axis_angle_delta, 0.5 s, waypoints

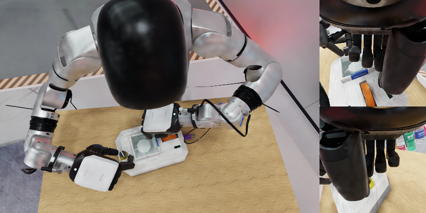R 176 -110 264, -46 35 -82, 54 84 5, 34, tips 4 88 208, -10 172 199, -14 78 131, -32 80 122, -51 87 115. L 92 17 256, -31 16 -94, 39 92 3, 5, tips -59 -107 196, -68 -152 184, -50 -79 119, -66 -79 108, -83 -84 96. Camera 295 -6 895, -39 5 -92, 13 99 0

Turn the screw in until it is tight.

right position: 0.0 0.0 -0.2; rotation: -0.37 -0.93 0.01 0.1; gripper: 0.0; thumb: 0.0 0.7 0.2; index: 0.0 -1.2 -0.1; middle: 0.0 0.0 0.0; ring: 0.0 0.0 0.0
left position: -0.2 0.8 -0.5; rotation: 0.93 0.38 0.03 1.7; gripper: 0.4; thumb: 0.0 0.0 0.0; index: 0.0 0.0 0.0; ring: 0.0 0.0 0.0; little: 0.0 0.0 0.0
